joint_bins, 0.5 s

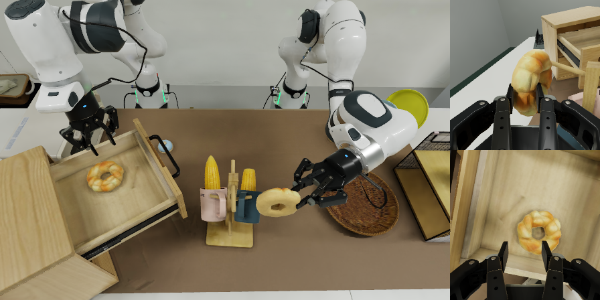R joints 5 10 -5 -83 7 103 -45, 652 -337 329, 18 10 -98, 71 -71 6, 49. L joints -13 30 7 -74 -90 124 110, 825 147 360, 49 -85 -19, -87 -46 -19, 31. Camera 1072 -31 892, -59 3 -81, 2 100 2

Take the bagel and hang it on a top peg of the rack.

128 128 128 128 128 128 128 143 122 152 117 157 119 145 149 1
